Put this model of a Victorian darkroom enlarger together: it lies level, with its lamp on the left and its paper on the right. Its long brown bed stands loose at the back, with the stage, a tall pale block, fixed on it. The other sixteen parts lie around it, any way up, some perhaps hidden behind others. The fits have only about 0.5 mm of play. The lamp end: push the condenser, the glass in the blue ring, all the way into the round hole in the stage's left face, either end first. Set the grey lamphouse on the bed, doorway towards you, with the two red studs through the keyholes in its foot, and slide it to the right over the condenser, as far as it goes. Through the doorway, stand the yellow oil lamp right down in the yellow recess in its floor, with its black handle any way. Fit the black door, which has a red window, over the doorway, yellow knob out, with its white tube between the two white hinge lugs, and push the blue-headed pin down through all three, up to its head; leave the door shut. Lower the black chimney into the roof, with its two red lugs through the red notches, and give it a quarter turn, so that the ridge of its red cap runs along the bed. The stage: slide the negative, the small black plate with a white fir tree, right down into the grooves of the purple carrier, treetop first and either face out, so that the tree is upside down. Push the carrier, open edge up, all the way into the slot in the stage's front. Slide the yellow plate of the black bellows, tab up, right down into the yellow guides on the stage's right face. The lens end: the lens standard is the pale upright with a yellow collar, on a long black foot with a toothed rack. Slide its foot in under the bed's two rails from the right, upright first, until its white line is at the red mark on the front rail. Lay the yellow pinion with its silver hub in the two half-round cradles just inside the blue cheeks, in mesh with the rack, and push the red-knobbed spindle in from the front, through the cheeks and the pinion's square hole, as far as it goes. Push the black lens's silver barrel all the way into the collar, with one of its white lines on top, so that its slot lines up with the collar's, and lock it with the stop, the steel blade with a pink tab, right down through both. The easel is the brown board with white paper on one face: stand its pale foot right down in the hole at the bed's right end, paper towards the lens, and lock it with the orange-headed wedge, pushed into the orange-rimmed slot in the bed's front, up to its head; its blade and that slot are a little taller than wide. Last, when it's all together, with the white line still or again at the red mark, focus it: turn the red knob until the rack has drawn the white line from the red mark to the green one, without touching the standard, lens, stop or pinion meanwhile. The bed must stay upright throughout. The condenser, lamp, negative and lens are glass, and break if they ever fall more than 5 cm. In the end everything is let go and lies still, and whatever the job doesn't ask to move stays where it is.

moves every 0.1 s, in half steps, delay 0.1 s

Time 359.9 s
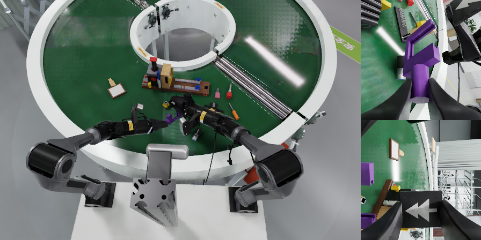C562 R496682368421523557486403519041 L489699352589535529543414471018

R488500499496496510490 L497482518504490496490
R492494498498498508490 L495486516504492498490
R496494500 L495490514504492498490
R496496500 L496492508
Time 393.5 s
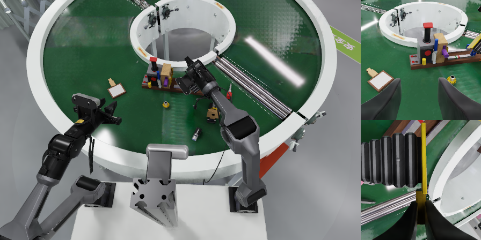C562 R523690411512578562437458565009 L440662355528538588596499470040

R474446539530470453491
R470444537530470453491
R466442538532468452491
R462442534532468452491
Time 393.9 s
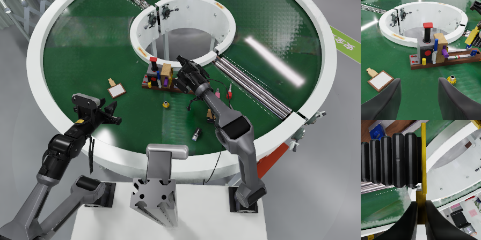C562 R519685415517568572422465551009 L440662355528538588596499470040

R457442532532470450491
R449444528532470450491
R445446527534470450491
R435454523534468450491
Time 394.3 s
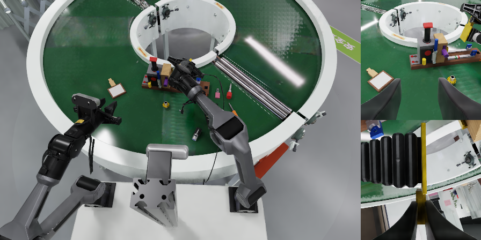C562 R511681418517556581410476536009 L440662355528538588596499470040

R431458521534470452491
R449462516528476463491
R459470512525482469491
R467476512521486473491
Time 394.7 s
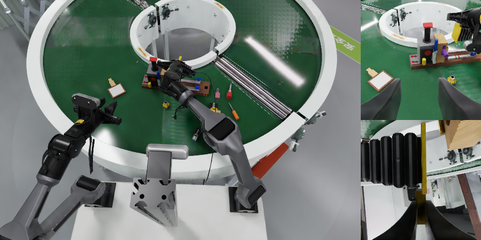C562 R501681420514545588403488521009 L440662355528538588596499470040

R470482509519488475491
R472480509519490479491
R476474507519490481491
R484466507517492483491
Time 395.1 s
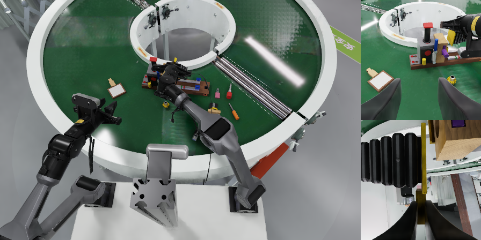C562 R496685421512542590402493517009 L440662355528538588596499470040

R488464507517494485491
R492468506515496485491
R490470506515496485491
R488470507515496485491
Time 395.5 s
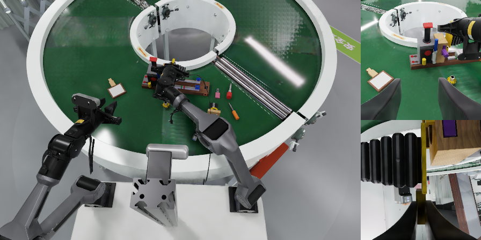C562 R495687421511541590401494515009 L440662355528538588596499470040

R488470507515496485491
R492470504515496485490
R494470502513496487490
R494470502513496487490
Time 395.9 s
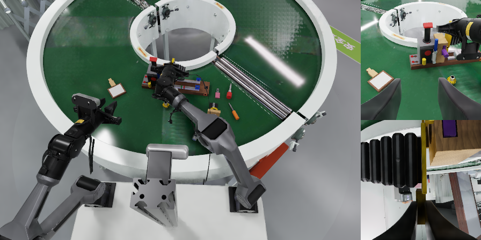C562 R494687422512540591401495515010 L440662355528538588596499470040

R494470502513496487490
R494470502513496487490
R494470502513496487490
R494472502511496487490
R496472502510496492490
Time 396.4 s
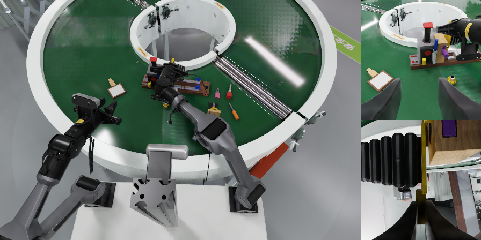C562 R494687422513538592401497515010 L440662355528538588596499470040

R498474502508496494490
R500476502508498498490
R498478502506498500490
R498480502
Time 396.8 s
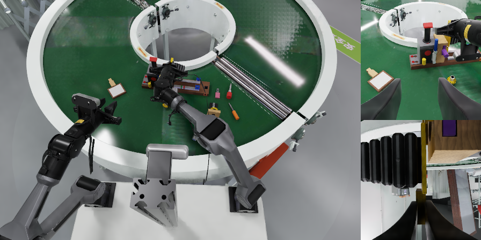C562 R493685422512535593401500513010 L440662355528538588596499470040

R506490500
R508496500
R508498500
R508502500
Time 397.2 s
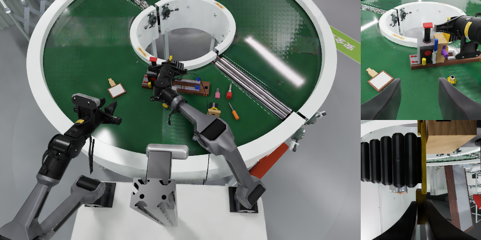C562 R492683422511533594401499512010 L440662355528538588596499470040

R506506500
R504508500
R504506500
R504506502
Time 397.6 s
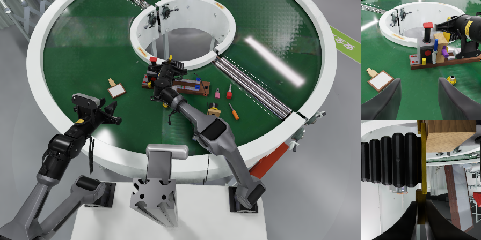C562 R492683422511533594401499512010 L440662355528538588596499470040

R504504502
R502504500
R502504500
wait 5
R500508500
R498514502496502500490
R498520502
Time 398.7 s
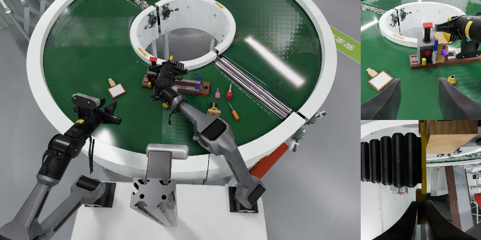C562 R492683422511534593401499512010 L440662355528538588596499470040

R496518502494502500490
R496512500
R496506500
hold
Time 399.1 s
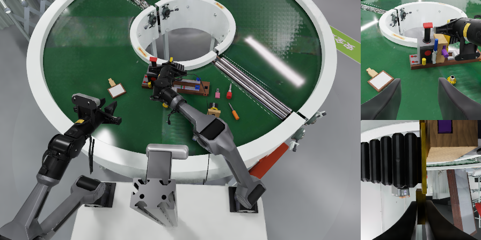C562 R493686422512536592401499514010 L440662355528538588596499470040

hold
hold
hold
hold
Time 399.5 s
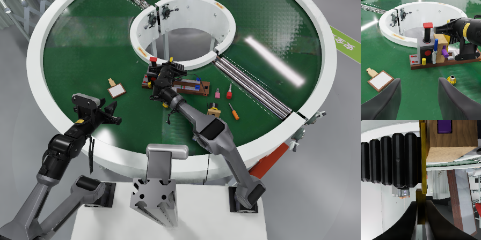C562 R492686422512537592401499514010 L440662355528538588596499470040

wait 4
R496500500
hold
hold
R498502500
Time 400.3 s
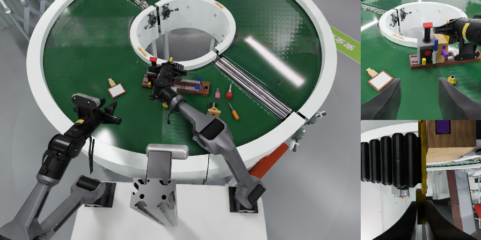C562 R492686423512537592401499514010 L440662355528538588596499470040

R498506500
R500508500
R500508500
R500510498
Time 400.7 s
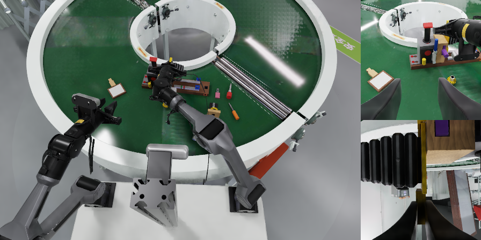C562 R492686423512537592401499513010 L440662355528538588596499470040

R500512498
R500510500
R500510500
R500510500
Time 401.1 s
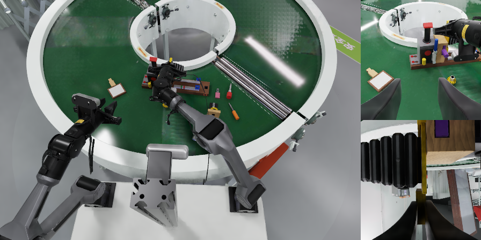C562 R492686423512536592401499514010 L440662355528538588596499470040

R500510500
R502510500
R502510500
R502510500
R500510500
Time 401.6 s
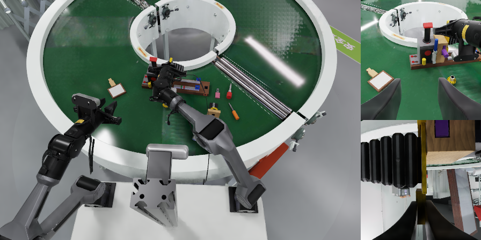C562 R492686423512536593401499514010 L440662355528538588596499470040

R500508500
R502508500
R500508500
R500508500
R500508500
R502506500
R500506500
R500506500
R502506500
R500506500
R500506500
R502504500
R500504500
R500504500
R500504500
R500504500
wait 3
R500504498
R500502496496500500490
R500502496
R498502496
R498502496
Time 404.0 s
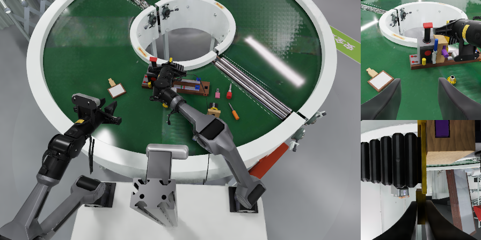C562 R492686423512536592401499513009 L440662355528538588596499470040

R498502496
R498502496
R498502496
hold
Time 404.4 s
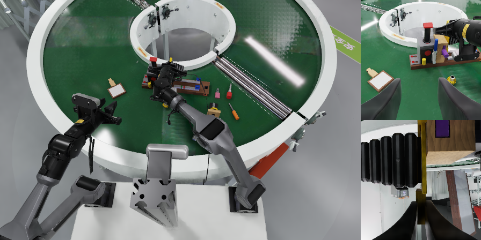C562 R492686423512537592401499513009 L440662355528538588596499470040

hold
hold
hold
R496500498
R494502498500502500491
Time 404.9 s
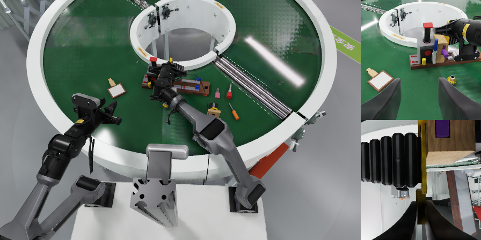C562 R492686422512537592401499513009 L440662355528538588596499470040

R494502500
R494500500
R494500500
R492502500
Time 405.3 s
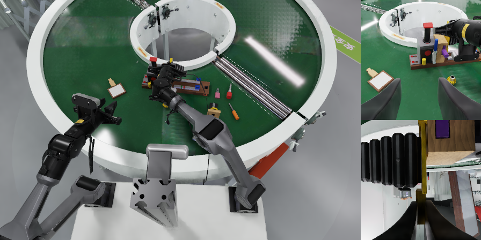C562 R492687422514538592401499515010 L440662355528538588596499470040

R492500500
R494500500
R494502500
R494502500
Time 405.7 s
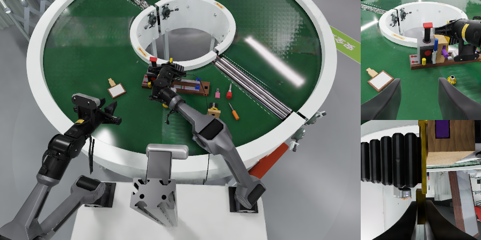C562 R492687422514537592401499515010 L440662355528538588596499470040

R494500500
R494500500
R496500500
R496500500
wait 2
R496500502
R496498504
R498500504
R500500504
R500500504
hold
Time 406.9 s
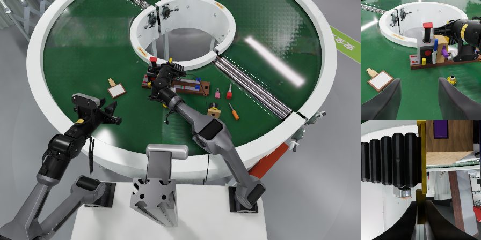C562 R492686422514537592401500515010 L440662355528538588596499470040

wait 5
R504494502
R508490502504500500490
R506492502
R506494504
R506494506
R506494506
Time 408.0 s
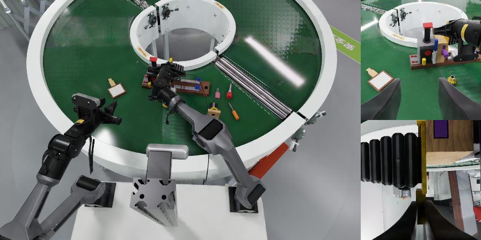C562 R492686422514537592401500515010 L440662355528538588596499470040

R506496506
R506496508
R506496508
R506496508
R506498508
R506498506
R506500504
R506502500
R506480496
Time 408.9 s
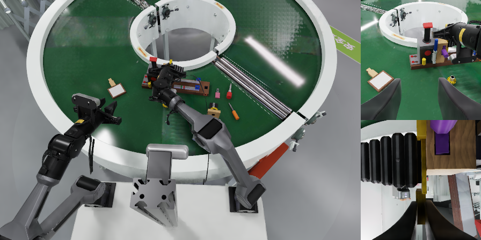C562 R492690423513538592401500514010 L440662355528538588596499470040

R506476496
R506474496
R506474496
R506474496
R506474496
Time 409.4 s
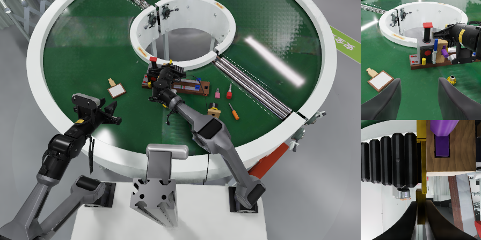C562 R492691423513538592401500514010 L440662355528538588596499470040

R506476496
R506476496
R506478496
R504478498
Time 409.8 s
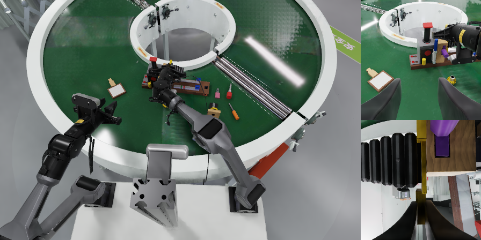C562 R492691423513538592401499514010 L440662355528538588596499470040

R502480498
R502480498
R502482498
R504482498
R504482498
R504484500
R504484500
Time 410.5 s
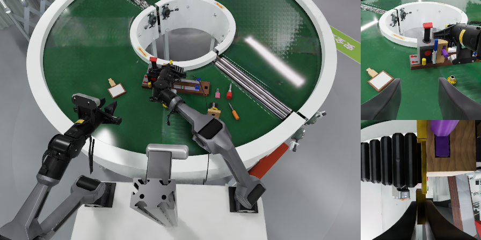C562 R492691423513538592401500514010 L440662355528538588596499470040

R504484500
R502486500
R502488500
R500504502
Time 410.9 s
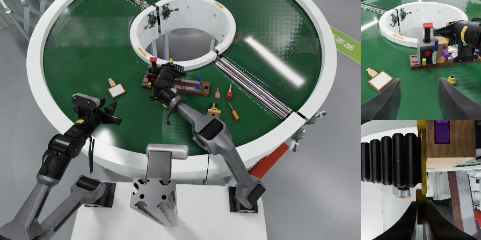C562 R492686422513536592401499515010 L440662355528538588596499470040

R498528506
R494538506
R494534506
R496526504
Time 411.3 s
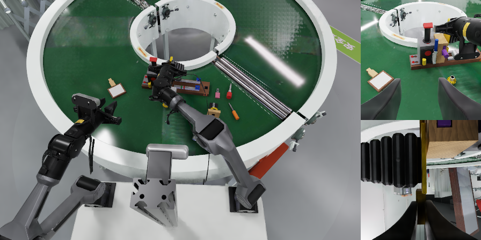C562 R492685422514535592401499515010 L440662355528538588596499470040

R498514502
R500510502
R500510502
R500510502
R500510500
R500510500
R500508500
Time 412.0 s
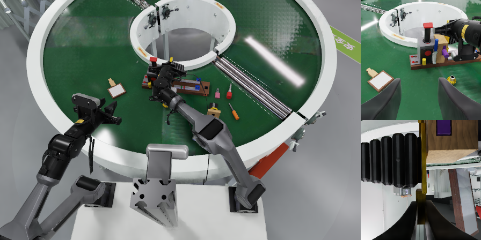C562 R492686423514535592401499515010 L440662355528538588596499470040

R500508498
R500508498
R500500498
R502492498500502500490
R500492496502502500490
R498492494506502500490
R496492492508500500490
R496492490508500498490
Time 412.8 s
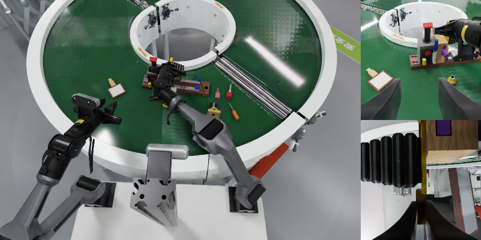C562 R492686423514534593401499515010 L440662355528538588596499470040

R496490492506500498490
R496490494
R498490494
R498490494
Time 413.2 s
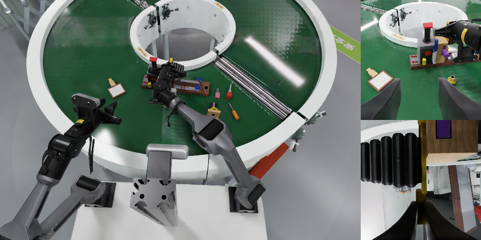C562 R492687423514532594401499515010 L440662355528538588596499470040

R498490494
R498490494
R498490496
R500492498
R502492498
R502492498
R502492498
R502492498
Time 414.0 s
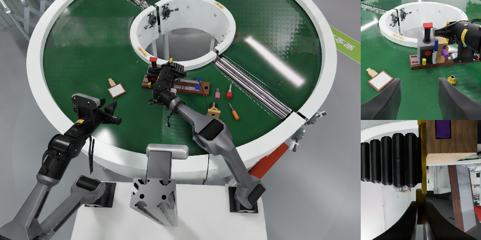C562 R492687422514532594401499515010 L440662355528538588596499470040

R502492500
R500492502
R500492502
R500492502
R500492502
R500494500
R500496498504502500490
R500498496
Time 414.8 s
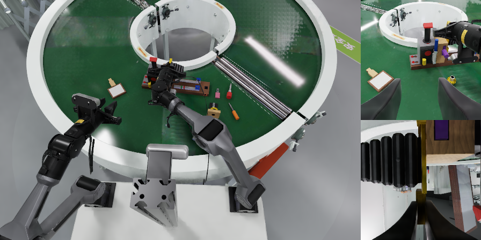C562 R492686422514532594401500515010 L440662355528538588596499470040

R500500494
R500504494
R500504494
R498506496
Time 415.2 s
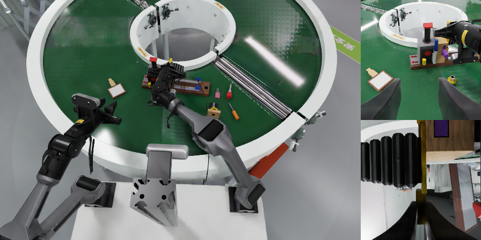C562 R492686421515531594401499516010 L440662355528538588596499470040

R500506498498500500490
R500506500496500500490
R500508502494500500490
R502506504492500500490
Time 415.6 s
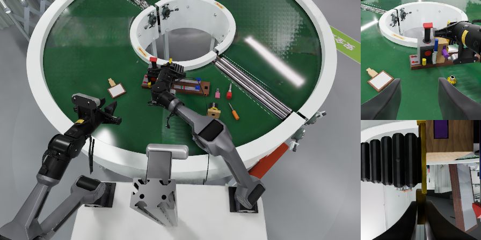C562 R492686421515532594401499515010 L440662355528538588596499470040

R502508506492500502490
R502510508492500502490
R500512508492500500490
R500514508
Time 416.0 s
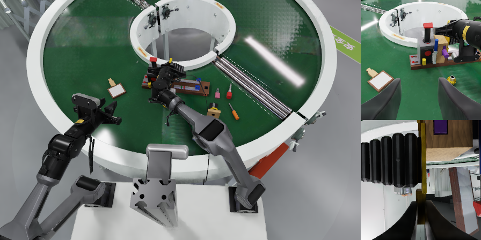C562 R492685421514535593401499516010 L440662355528538588596499470040

R500518508
R500520508
R502522508
R500520508
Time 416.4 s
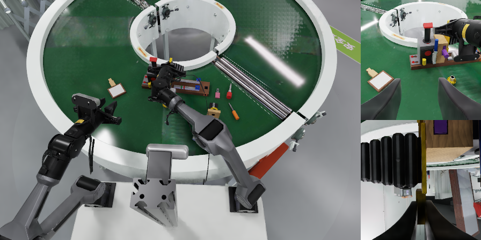C562 R492686421514536592401499516010 L440662355528538588596499470040

R500518508
R500516508
R500516506
R500514506
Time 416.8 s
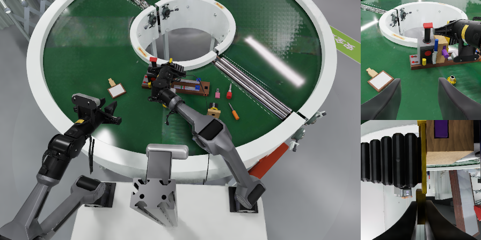C562 R492686422514537592401499516010 L440662355528538588596499470040

R502512506
R502512506
R502512504
R502512504
R504510504
R502510504
R502510504
R502510504
R502510504
R502508504
R502508502
R500506496
R502508496
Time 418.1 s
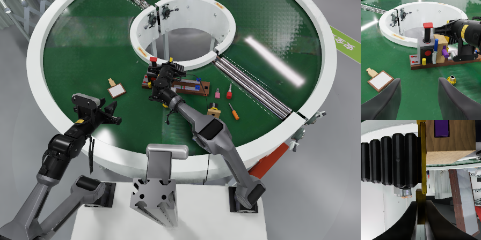C562 R492687423514536592401499515010 L440662355528538588596499470040

R502508496
R500506498
R500506498
R498506498
R500506498
R500506498
R498506498
R500504498
R500504498
R500504498
R500504498
R500504498
R500504498
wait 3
R502484498
R502470498
R502472498
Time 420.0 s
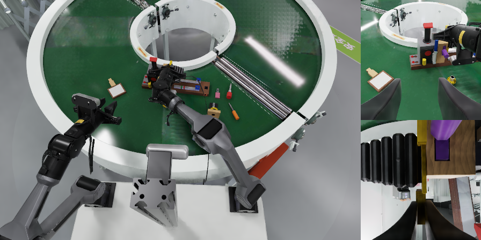C562 R492691423514538591401501515010 L440662355528538588596499470040

R502480498
R502488498
R502494498
R502496498
R500498498
R500500498
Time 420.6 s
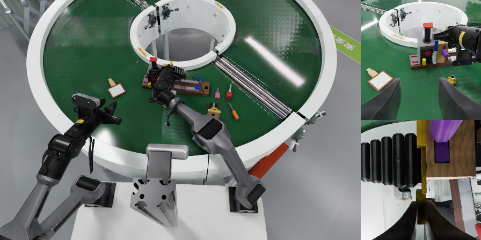C562 R492692423514538591401499515009 L440662355528538588596499470040

R502500500
R502500500
R500500500
hold
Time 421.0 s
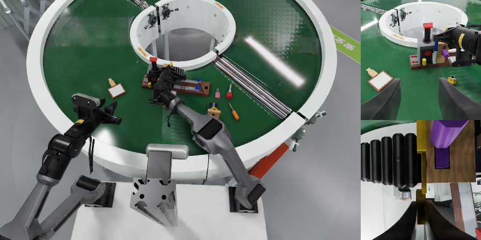C562 R492693423514538592401499515009 L440662355528538588596499470040

R500498500
hold
hold
hold
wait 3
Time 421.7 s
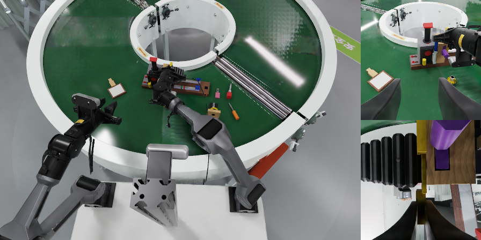C562 R492693422514537592401499515009 L440662355528538588596499470040

hold
hold
R502502500
R502506500
R502510500
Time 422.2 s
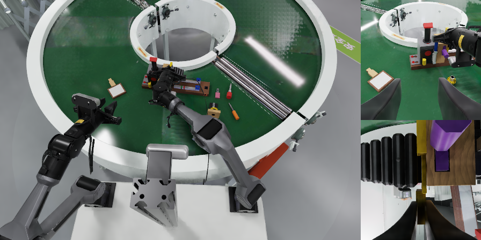C562 R492693422514537592401499515009 L440662355528538588596499470040

R502510502
R502510502
R502510502
R502510502
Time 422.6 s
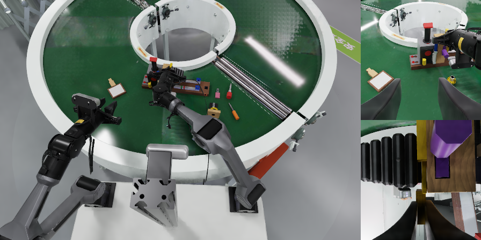C562 R492695422514537592401499515009 L440662355528538588596499470040

R502510502
R502508502
R502506502
R502506502
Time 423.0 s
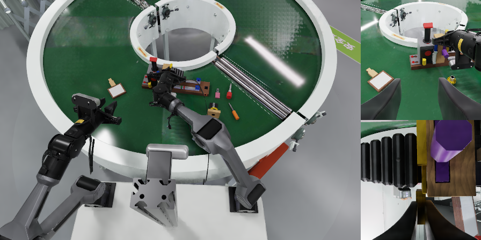C562 R492695422514537592401499515009 L440662355528538588596499470040

R502504502
hold
hold
hold
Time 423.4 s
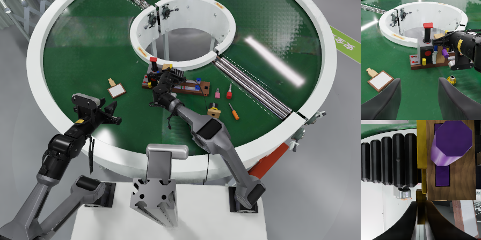C562 R492696422514537592401499515009 L440662355528538588596499470040

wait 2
R502500502
R502502502500500502491
R502502502500500502519
R502502502500500502519
R500500502500500502513
R494498498
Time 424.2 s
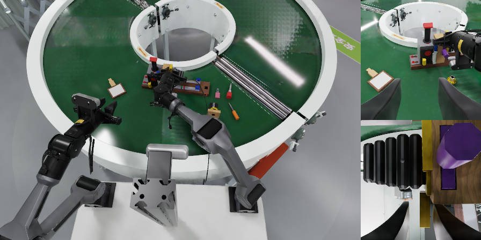C562 R493697423515537592401499516027 L440662355528538588596499470040

R490498496
R490498496
R490498498
R492498498
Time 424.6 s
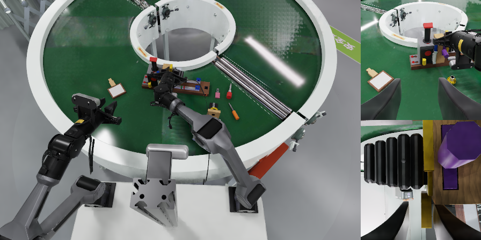C562 R493697423515537592401499516027 L440662355528538588596499470040

R494498498
R494498500
R496498500
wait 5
R497494486
